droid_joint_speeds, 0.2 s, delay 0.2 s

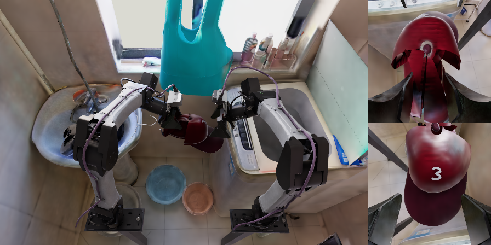R joints 8 94 76 -53 -57 -62, 315 -96 964, 6 86 -51, 99 -12 -8, 87. L joints -16 106 86 -52 63 69, 335 31 956, -11 -90 -43, -99 12 1, 43. Camera -160 24 1664, 57 -1 -82, 1 -100 1

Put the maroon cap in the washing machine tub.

[0.19, -0.02, -0.21, 0.50, 0.12, 0.37, 0.00, 0.01, 0.00, -0.02, 0.01, -0.01, -0.02, 1.00]
